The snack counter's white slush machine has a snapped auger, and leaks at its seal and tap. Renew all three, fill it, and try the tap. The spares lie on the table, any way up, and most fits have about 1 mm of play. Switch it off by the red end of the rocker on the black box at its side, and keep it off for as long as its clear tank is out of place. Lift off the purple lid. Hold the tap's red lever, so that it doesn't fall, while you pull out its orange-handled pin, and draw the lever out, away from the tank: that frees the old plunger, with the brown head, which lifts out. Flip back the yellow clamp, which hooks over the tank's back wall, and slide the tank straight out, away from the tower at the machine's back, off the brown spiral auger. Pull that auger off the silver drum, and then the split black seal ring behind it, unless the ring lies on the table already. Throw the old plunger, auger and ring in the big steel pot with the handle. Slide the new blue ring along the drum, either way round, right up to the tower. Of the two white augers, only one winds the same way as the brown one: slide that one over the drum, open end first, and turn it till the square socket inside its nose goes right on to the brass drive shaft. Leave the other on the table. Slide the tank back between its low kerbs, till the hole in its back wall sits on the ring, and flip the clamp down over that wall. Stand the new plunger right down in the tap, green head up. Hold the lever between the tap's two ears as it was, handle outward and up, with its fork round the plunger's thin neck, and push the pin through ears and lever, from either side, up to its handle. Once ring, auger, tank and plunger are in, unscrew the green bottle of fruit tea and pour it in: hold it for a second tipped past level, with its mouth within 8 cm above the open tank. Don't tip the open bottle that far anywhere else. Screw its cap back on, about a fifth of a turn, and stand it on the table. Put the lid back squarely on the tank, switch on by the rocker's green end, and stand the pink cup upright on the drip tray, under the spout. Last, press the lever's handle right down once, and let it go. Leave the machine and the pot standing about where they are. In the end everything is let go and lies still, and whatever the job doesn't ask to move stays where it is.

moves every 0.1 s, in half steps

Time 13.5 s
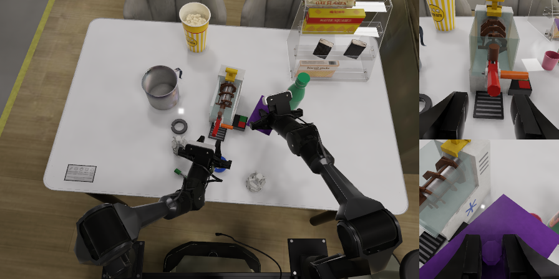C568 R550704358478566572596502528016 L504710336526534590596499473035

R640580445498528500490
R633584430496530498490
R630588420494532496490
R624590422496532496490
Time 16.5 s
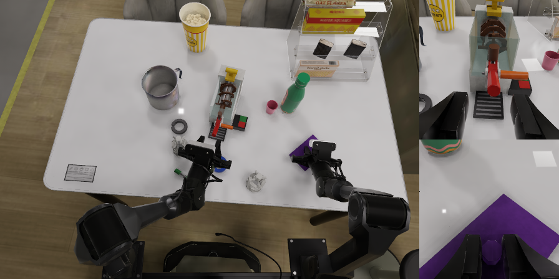C568 R594740341507563577600500491016 L504710336526534590596499472035

R500502498498500500519 L530476541489512478500
R495482480496500500514 L539446568480522465500
R490456462496500500500 L542422584478532457500
R488410495510496498500 L516418593469528469500
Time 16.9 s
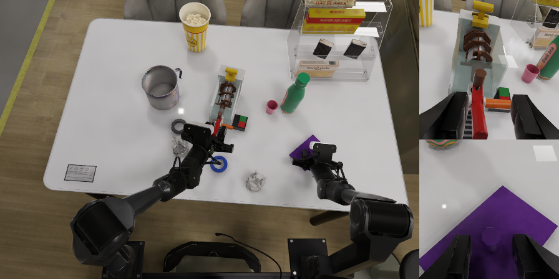C568 R593737337507566575600500490033 L509703348542537582590478463035

R486376537524494495500 L490426593461522486500
R483350573538494494500 L509450574455518512533
R478334591546492492500 L541474554451518526533
R474326587548492492500 L542506538456502546540
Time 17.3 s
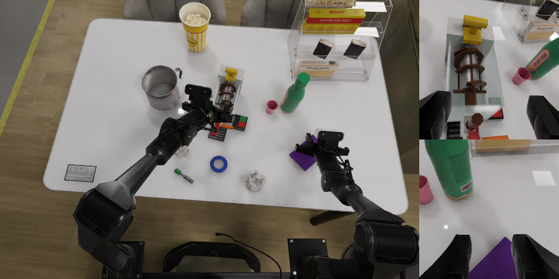C568 R592718347507552585600499493033 L511695361547558567588475459070

R474320579548492494500 L523524529465486560525
R469314566548492494500 L507520524480474551513
R469310558548492494500 L499510520492472540500
R466306544548492496500 L498496510497482520500
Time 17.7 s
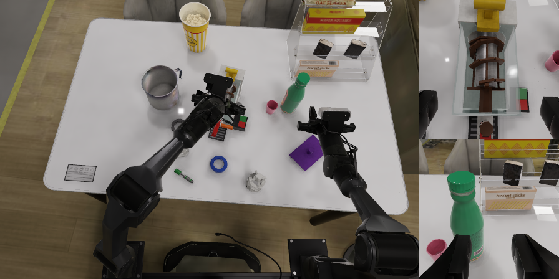C568 R588693359504532595600498496033 L513700366521575562595498470089

R465302532548492496500 L500488502498490508500
R463300518548492498500 L500482496
R462296508548492498500 L500480492
R464298494546492498500 L502480492
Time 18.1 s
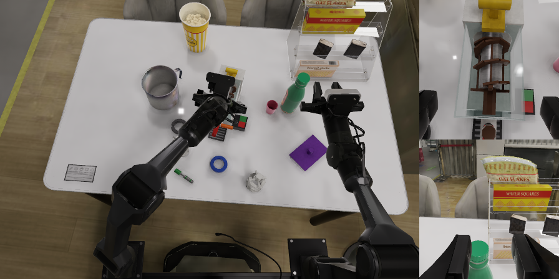C568 R583667364501512599600497500033 L513701367517576562596501472089

R463298484546492498500 L502482492
R452316492534488496500 L502482494
R440332507524486495500 L500484494
R438412539500484492500 L500486496
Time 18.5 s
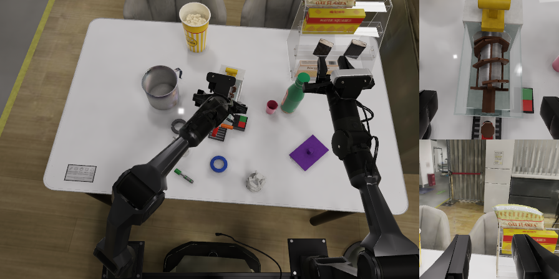C568 R576642366494498600600494505033 L513700366517577562596501473089

R441490567479484489500 L500490498
R438564579461480488500 L500494498
R431596575455474488500
R413596558459462490505
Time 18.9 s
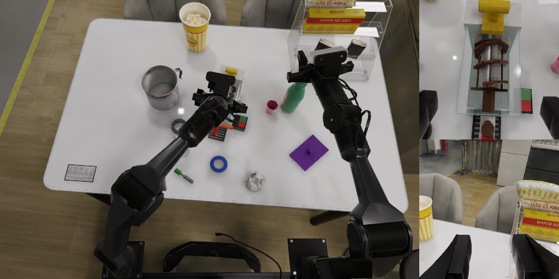C568 R567657379484523596598491518034 L513698366518576563596500473089

R396582545466452496500
R377564530476442501500
R365552520482436507500
R348532507495424514500
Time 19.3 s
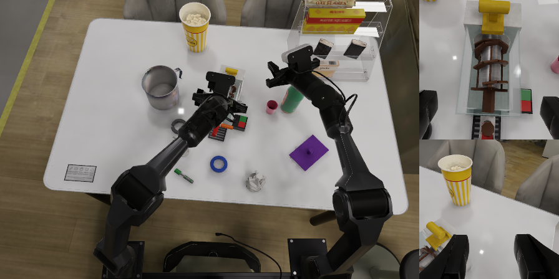C568 R551677387459541581588496547038 L513698366518576563596500473089

R338514496505416524500
R353498489517422527500
R371486488525432531500
R404478502521458521500
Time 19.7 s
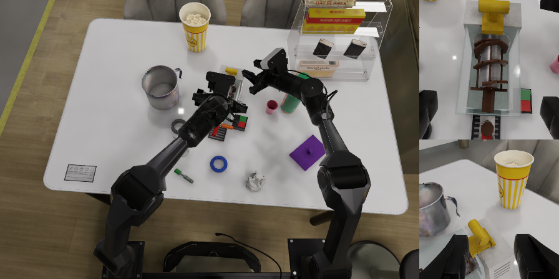C568 R533690392431536563568502573038 L513698366518576563596500473089

R427472517517480513500
R437470519510492510500
R441470519508494508500
R452454502506492510500
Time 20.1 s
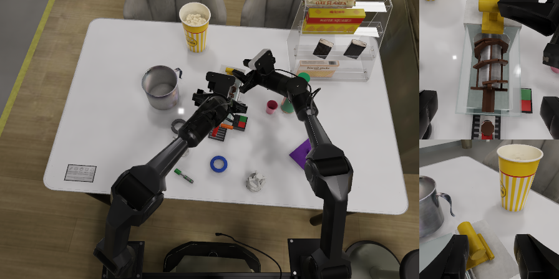C568 R526699399431536563567499574038 L513698366518576562596500473089

R463436486507490512500
R473428479507490512500
R475416477509490512500
R475414477511490512500
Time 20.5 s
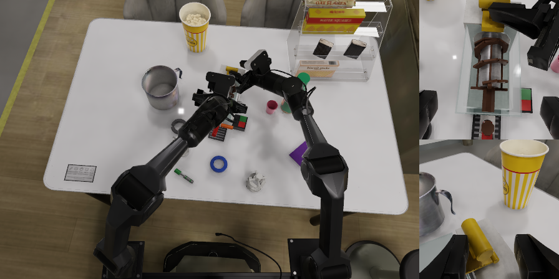C568 R525701399431537562567499575038 L513699366518576562596500473089

R475414475511490514500
R477422477509490512500
R483438481506492510500
R489464486504494506500
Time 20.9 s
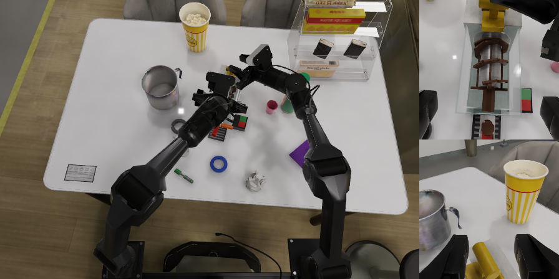C568 R523691398428531562565500576038 L513699366518576562596500473089

R496490494
R498504498
R500508500
R500510500
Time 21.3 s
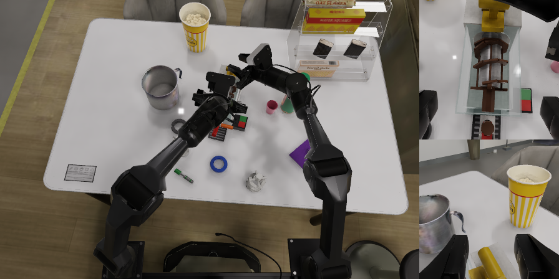C568 R523690397427530561564500577038 L513699366518576562596500473089

R500508500
R500506500
hold
hold
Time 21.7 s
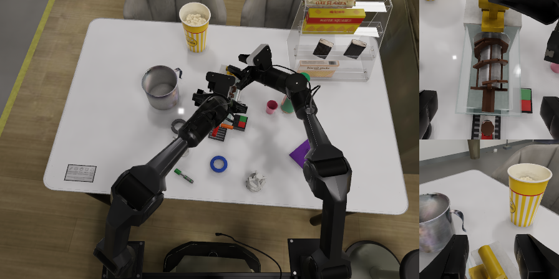C568 R523691397426530561564500577038 L513698366518576562596500473089

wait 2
R502516504500502500500
R502532506
R502544506
R500548504
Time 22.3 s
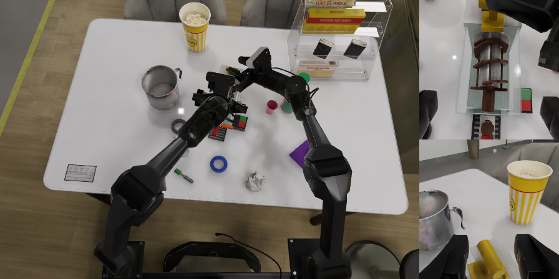C568 R523694397427530561564500577038 L513698366518576562596500473089

R500554504
R500554504
R498540502
R496524500
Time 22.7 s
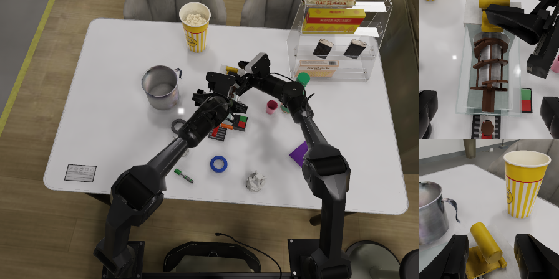C568 R524700398428530563566500575038 L513698366518576562596500473089

R502510510
R509502520
R513494529
R515488531
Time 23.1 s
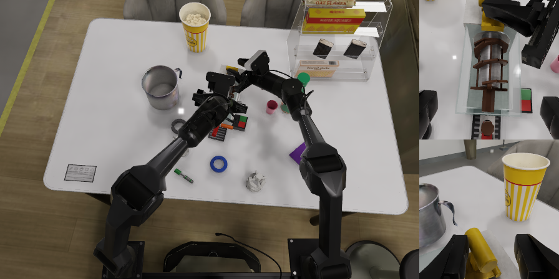C568 R523700401427529562565499576038 L513698366518576562596500473089

R520492533
R524498533
R521502525
R521504517
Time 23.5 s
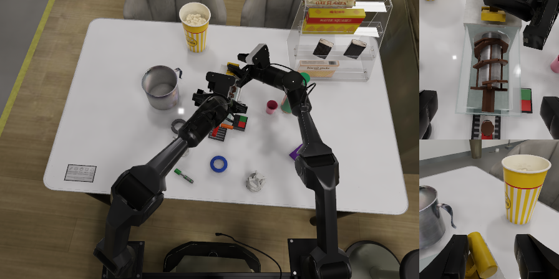C568 R523699404425530559562501578038 L513698366518576562596500473089

R519504511
R519502511
R528488497
R539474482
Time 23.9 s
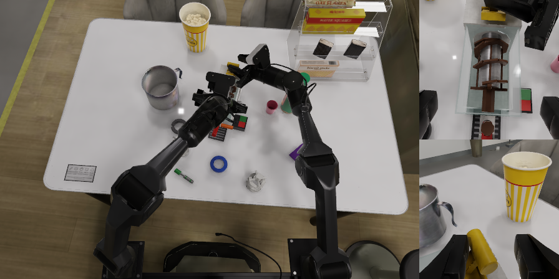C568 R523700404425531559562502578038 L513698366518576562596500473089

R556468453498502496500
R565456433496498496500
R576462406492498492500
R583476388487500489500
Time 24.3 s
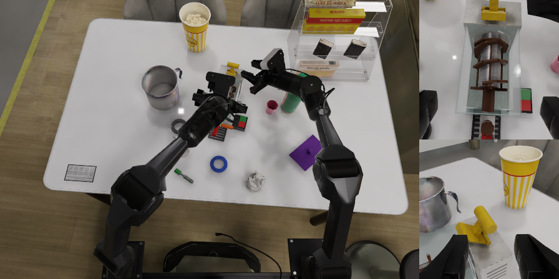C568 R535695393428537559564503577038 L513698366518576562596500473089

R584490376483500485500
R586498374481502485500
R585494382483502485500
R581490392485504483500
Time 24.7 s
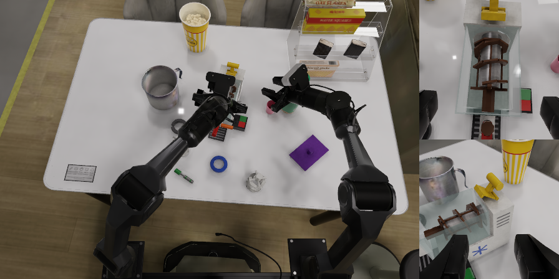C568 R550689373433546558567502574038 L513698366518576562596500473089

R568486413489504484500
R555488429491506488500
R532504456492502494500
R515518479490500498500
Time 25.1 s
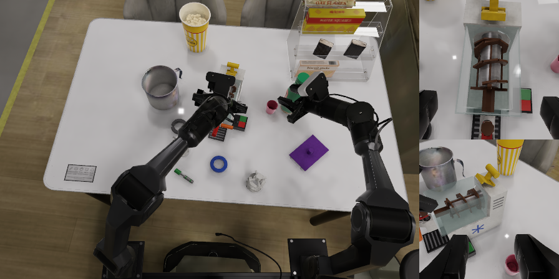C568 R559682363439550561569496572038 L513698366518576562596500473089

R504530494490498500500
R500534498490498500500
R500532498490498502500
R500530500490498502500
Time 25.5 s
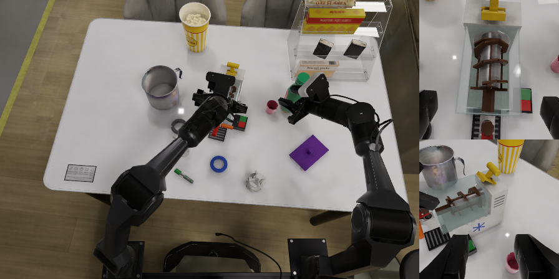C568 R559683362439551560569497573038 L513698366518576562596500473089

R500528500492500502500
R500524502492500500500
R500516502
R500508502
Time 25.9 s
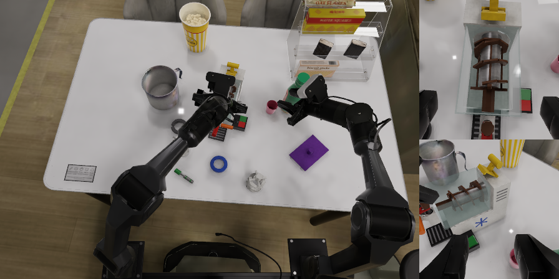C568 R559686362438553558569500573038 L513698366518576562596500473089

hold
R500496500
R500496500
hold
R500496502
hold
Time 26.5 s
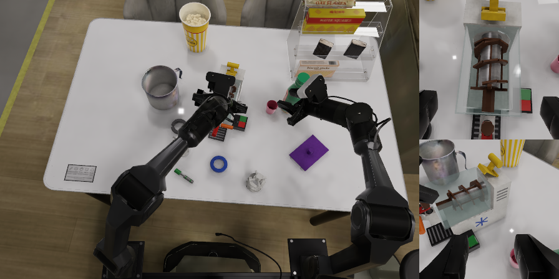C568 R559686362438553558569500573038 L513698366518576562596500473089

hold
hold
hold
L504518510502500498500
L507538518
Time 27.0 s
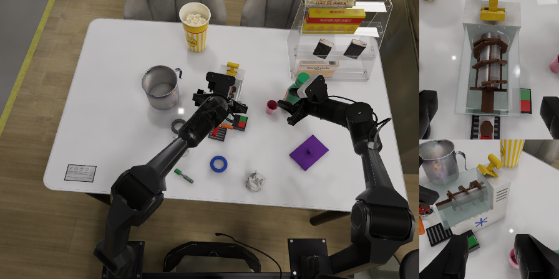C568 R559686362438553558569500573038 L513699366518576563596500473089

L507558522
L505574524
L501574524
L501566524
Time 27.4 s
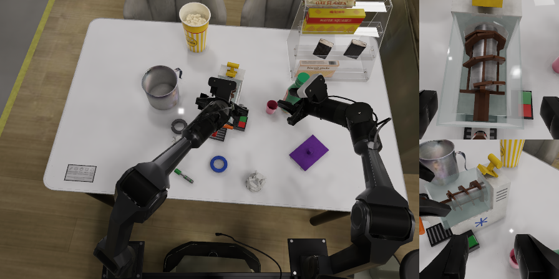C568 R559686362438553558569500573038 L515708368520575563596498472089

L495554522498498502500
L495552516496498504500
L492538510
L492524506
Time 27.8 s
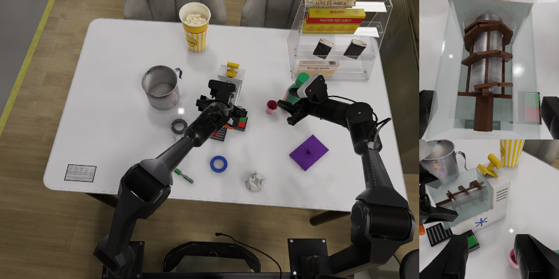C568 R559686362438553558569500573038 L515714370519576562596498473089

L494512504
L494508504
L494508504
L492508504
L494508504
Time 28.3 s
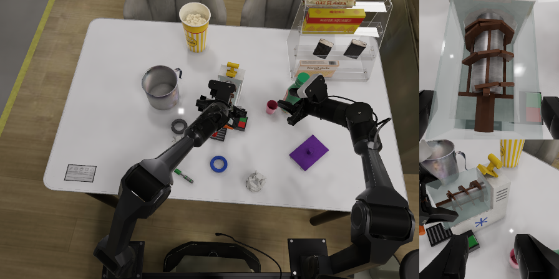C568 R559686362438553558569500573038 L515715370518576562596499473089

L496506504
L498504502
hold
hold
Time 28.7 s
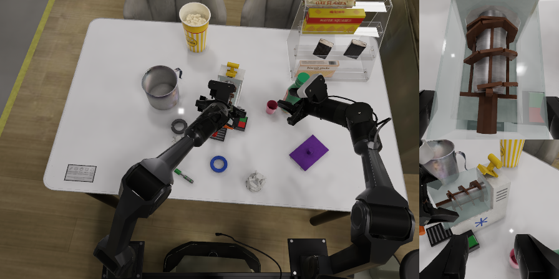C568 R559686362438553558569500573038 L514716370518577562596500473089

hold
L500498500500500500477
L500498500500500500477
L500498500500500500487
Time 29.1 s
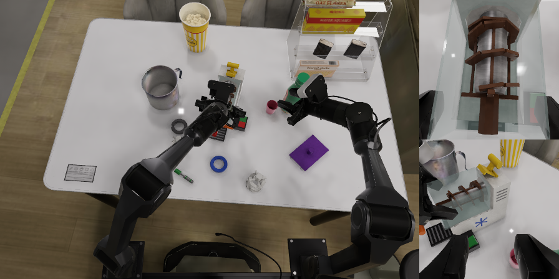C568 R559686362438553558569500573038 L514716371517577562596500473078

L500498500500500500489
L502498500500500500489
L502498500500500500489
L501494484502502498490
L503492468506504496490
L496496452504504496490
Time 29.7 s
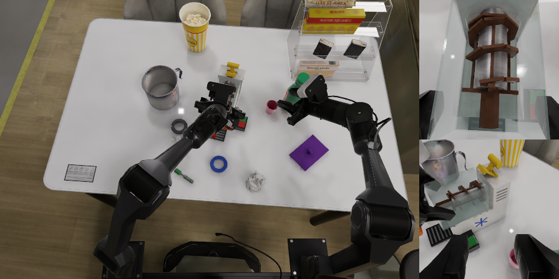C568 R559686362438553558569500573038 L514716369518576562596499473078

L493500442
L489504432498502500490
L487508427
L482512413496500502490
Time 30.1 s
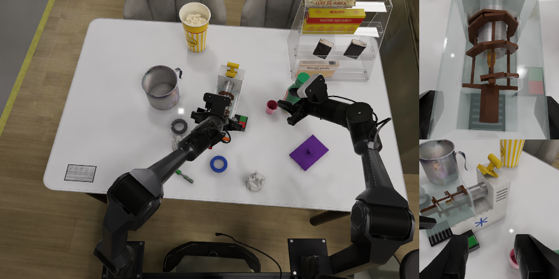C568 R559686362438553558569500573038 L511716358519576562596500472078

L478514405
L473516399496500504490
L471518399496500506490
L461520400494496510490
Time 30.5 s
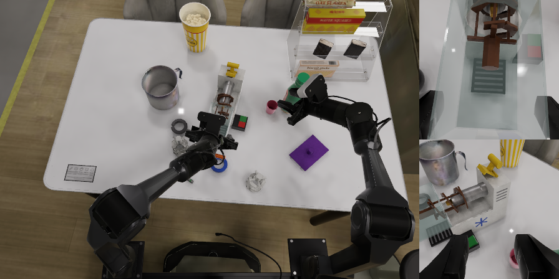C568 R559686362438553558569500573038 L507717342518577561596500473078

L453520402495494512490
L468486411502498506490
L486444425512504493490
L517394441521514479490
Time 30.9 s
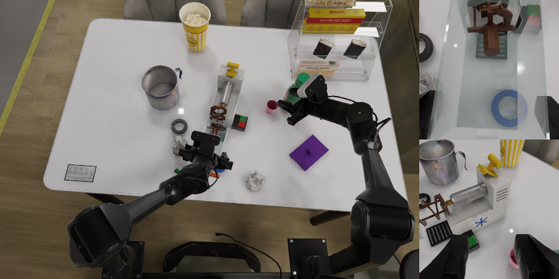C568 R559686362438553558569500573038 L503714328519576562596499472078

L538368450525522469490
L528358457526524467490
L514358457526524467490
L458396492519504483490
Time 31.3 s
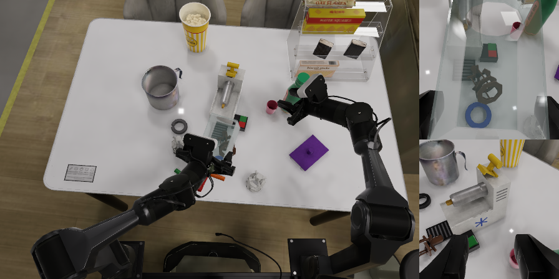C568 R559686362438553558569500573038 L506692322538562569592486462078

L409436526510486498490
L379488560499472512490
L365524576491466522490
L365546572485466525490
